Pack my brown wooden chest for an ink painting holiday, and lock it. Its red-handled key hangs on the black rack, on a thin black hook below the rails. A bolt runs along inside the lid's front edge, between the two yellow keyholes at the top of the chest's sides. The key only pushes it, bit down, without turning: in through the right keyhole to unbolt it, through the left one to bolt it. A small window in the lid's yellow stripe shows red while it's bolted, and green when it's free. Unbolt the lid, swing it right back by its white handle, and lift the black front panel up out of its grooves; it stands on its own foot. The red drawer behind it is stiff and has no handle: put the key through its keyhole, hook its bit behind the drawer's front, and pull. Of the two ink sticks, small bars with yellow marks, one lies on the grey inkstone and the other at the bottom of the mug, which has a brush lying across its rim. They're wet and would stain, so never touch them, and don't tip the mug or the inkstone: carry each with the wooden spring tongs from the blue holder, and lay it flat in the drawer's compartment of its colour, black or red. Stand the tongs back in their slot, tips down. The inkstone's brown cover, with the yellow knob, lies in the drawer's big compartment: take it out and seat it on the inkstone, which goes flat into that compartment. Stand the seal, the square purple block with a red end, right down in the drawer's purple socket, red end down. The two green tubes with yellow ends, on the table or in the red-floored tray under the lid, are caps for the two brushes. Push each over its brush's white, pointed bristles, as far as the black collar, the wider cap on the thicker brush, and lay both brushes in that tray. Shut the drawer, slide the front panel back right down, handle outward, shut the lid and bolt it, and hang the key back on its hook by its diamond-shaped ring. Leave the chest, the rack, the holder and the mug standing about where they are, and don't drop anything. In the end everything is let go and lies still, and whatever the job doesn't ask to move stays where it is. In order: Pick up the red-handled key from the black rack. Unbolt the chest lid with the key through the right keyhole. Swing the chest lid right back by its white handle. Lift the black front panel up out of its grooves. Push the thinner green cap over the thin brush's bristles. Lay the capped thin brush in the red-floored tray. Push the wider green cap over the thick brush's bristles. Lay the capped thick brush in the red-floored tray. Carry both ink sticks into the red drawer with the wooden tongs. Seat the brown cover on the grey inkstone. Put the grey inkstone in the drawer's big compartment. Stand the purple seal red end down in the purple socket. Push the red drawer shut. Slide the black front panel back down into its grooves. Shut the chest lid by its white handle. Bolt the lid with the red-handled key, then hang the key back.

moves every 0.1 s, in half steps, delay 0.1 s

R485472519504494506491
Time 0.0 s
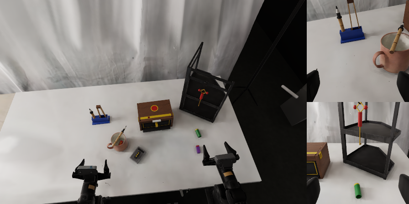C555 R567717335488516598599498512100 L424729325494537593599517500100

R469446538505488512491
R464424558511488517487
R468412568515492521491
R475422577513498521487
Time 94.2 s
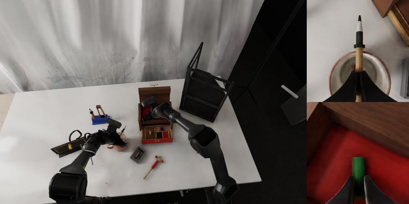C555 R494748398476589539585500552014 L448743360522589541588500452008

R502436496 L500448504508506507492
R504424494 L503444512517514511492
R512432477498490498490 L509456517525522518492
R519446461496480496490 L515466519529528522492
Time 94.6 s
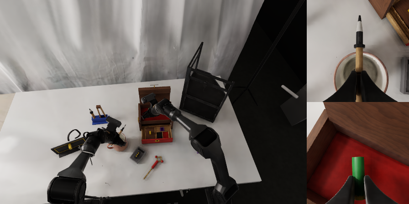C555 R494739398476589540585499553014 L448738360520588542585506448008

R530468438494466494490 L517468523535532524492
R537488420491458491490 L517472521537532524492
R540498410491454491490 L521474517535532522492
R538500408492452493490 L525472518535532520492
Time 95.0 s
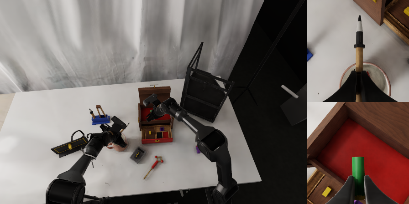C555 R499735388472591532572498569014 L451735363517583553572526436008

R526498434496466498490 L517474513525524514492
R522498437498464500490 L521476511527524514492
R522498433498460502490 L527476512529528514492
R519496427500452502490 L535478510535532516492
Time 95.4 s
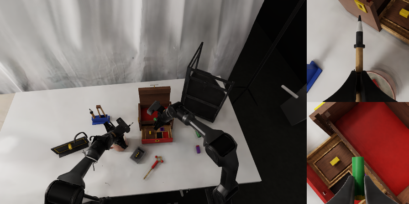C555 R503736377468592523555499583014 L454734364519577560560540430008

R513494429500450504490 L539478511537536516492
R504492438502450506490 L542480507537534516492
R500492444501450508490 L542480505537536516492
R493492449503450508490 L542484501537534516492
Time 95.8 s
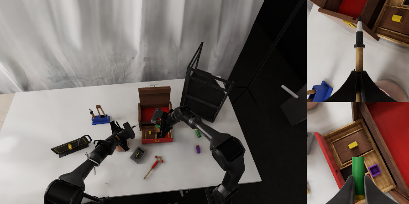C555 R505735368461591514531498595014 L461733364525568569541557429008

R487488453503450510490 L542486499537534516492
R485486457505450512490 L542488497539532517492
R485484459507452514490 L540492495537530516492
R488486467503466510490 L526494496527520510492
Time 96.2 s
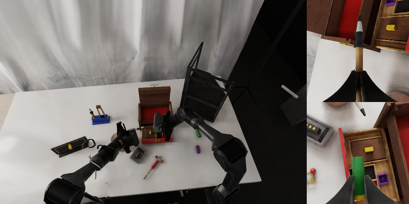C555 R502734363453588507504494600014 L467733363533557575520574435008

R494490476499482508490 L520494495523516510492
R497494482496492504490 L520494493523514510492
R499494486 L520494493523516512492
R501494486 L514494497518510507492
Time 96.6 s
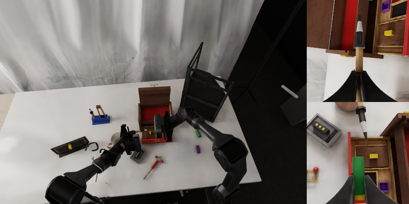C555 R501733362450587505497493600014 L471733361537550578508582444008

R501494486 L512492497516508505492
R501494490 L512492493518510505492
R501498492 L513492491522512507492
R500500496 L513492491520512507492
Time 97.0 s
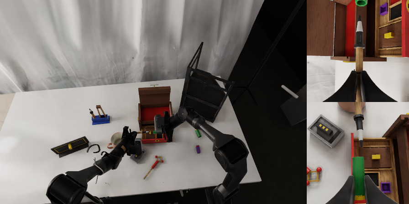C555 R501732361449586503496494600014 L472733360539545580502587450008

L510492497514508505492
L508492499508504503492
L506494500
L504496500
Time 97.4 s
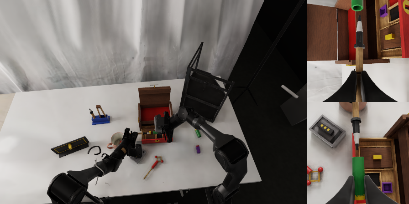C555 R501732361449586503496495600014 L473732359541542581497589455008

L502496502
L502496502
L500496502
hold
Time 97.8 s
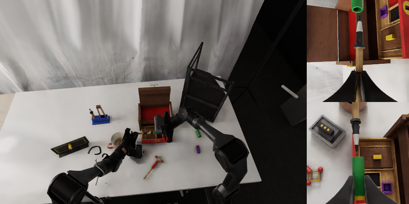C555 R501732361449586503496495600014 L473732359541541581497590456008

hold
hold
L506498502500500496492
L512496503
L512496503
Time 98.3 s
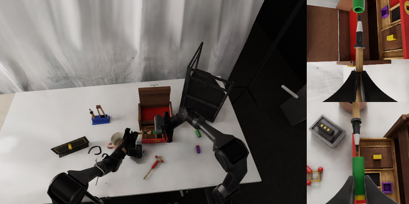C555 R501732361449586503496495600014 L474732359541541581498590456008

L514496503
L516494505
L516492507
L518490507
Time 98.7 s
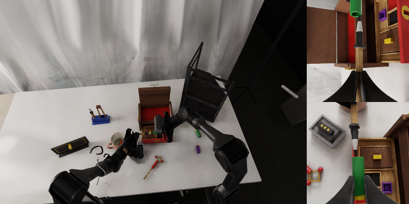C555 R502732361449586503496495600014 L475733359541542581499589454008

L520490507
L520490507
R496500496 L522490505
R496500496 L526490504
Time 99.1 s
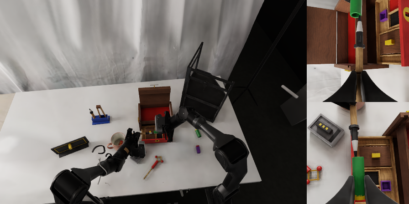C555 R502732361450586503497494600014 L476733359540542581500589454008

R496500496 L526488504
R494498496 L528488504504504498492
R492498495 L532486504504506498492
R498498500 L524490504
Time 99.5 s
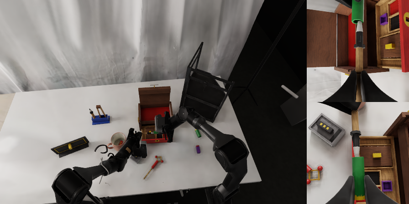C555 R501732360449586502496495600014 L480733359541541581500589455008

R502498504 L520492505
R504500504 L520494505
R504500504 L518494505
L520494505
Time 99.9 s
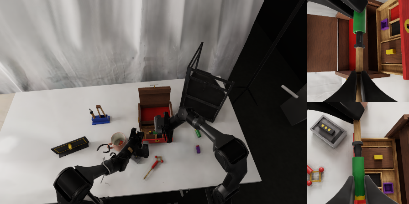C555 R502732360449586502496495600014 L481732359541541581500589455008

L524494504
L518494503
L518494505
L520494505
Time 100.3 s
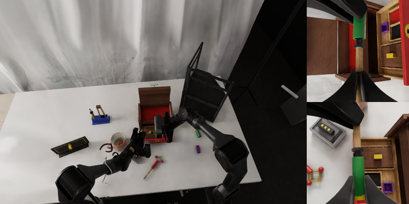C555 R502732360449586502496495600014 L484732360542541581500589455008

L520494505
L522494503
L524494504
L524494502
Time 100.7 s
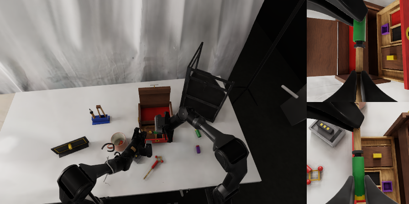C555 R502732361450586503496495600014 L486733360541541581500589455008

L518494501
L514492501
L512494501
L512494501
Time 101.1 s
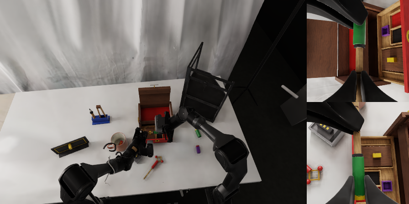C555 R502733361450586503497495600014 L486733360541541582500589455008

L512494501
L510494501
R496498498 L508494499
R496498498 L508496499
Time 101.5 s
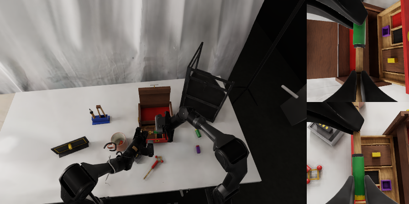C555 R503733361450586503497495600014 L487733360541541582499589455008

R496498498 L506496498
R496498498 L506496498
R496498498500500502518 L506496498
R496498498500500502518 L506496498
R496500498500500500514 L504496498
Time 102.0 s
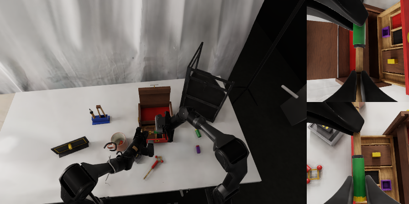C555 R501732360449586502496495600029 L489731360543540581499590456008

R504502502 L488506501
R508504505 L484508503
R510504507 L486508501
R508504505 L488508501
